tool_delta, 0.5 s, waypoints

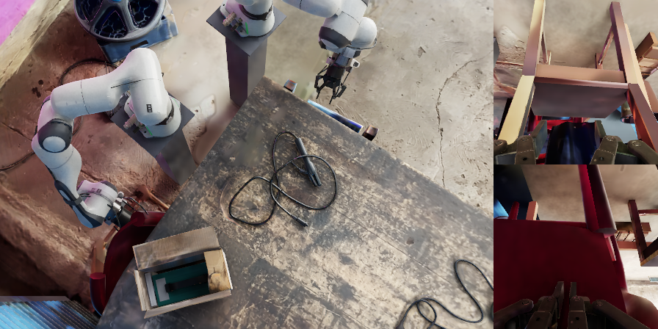R -408 2279 244, 70 56 -45, 54 0 84, 11. L 344 2301 849, -31 62 -72, 92 0 -39, 57. Camera 2015, 0 97 23, 100 0 0

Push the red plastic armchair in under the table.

R509494502500502501499 L500500500500500500499
